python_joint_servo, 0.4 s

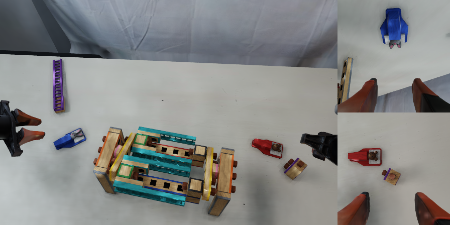R joints -11 67 -51 -1 55 8, 262 -354 221, 43 -12 -90, -32 -95 -2, 44. L joints 45 107 -62 -49 65 -55, 341 368 127, 39 -57 -72, 86 51 6, 35. Camera -7 -9 758, 55 3 -83, 5 -100 0
right.servo_j([-0.197, 1.162, -0.897, -0.024, 0.955, 0.133])
right.gripper.move(0.044)
left.servo_j([0.785, 1.872, -1.089, -0.860, 1.135, -0.955])
left.gripper.move(0.035)

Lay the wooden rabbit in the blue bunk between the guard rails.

right.gripper.move(0.046)
left.servo_j([0.765, 2.043, -1.010, -1.019, 0.990, -0.806])
